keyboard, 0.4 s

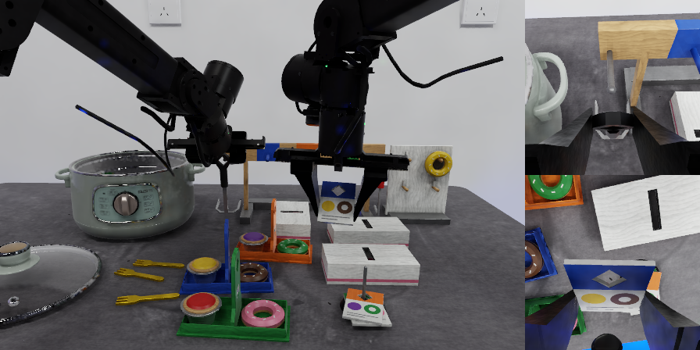R 102 183 508, 1 99 10, 97 2 -25, 48. L -77 162 739, 6 56 83, 100 -1 -7, 30. Camera 309, 0 25 97, 100 0 0

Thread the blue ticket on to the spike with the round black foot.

R> d12 f28 s35 k6 e1 j2 x43 L> d1 f1 w1 x30
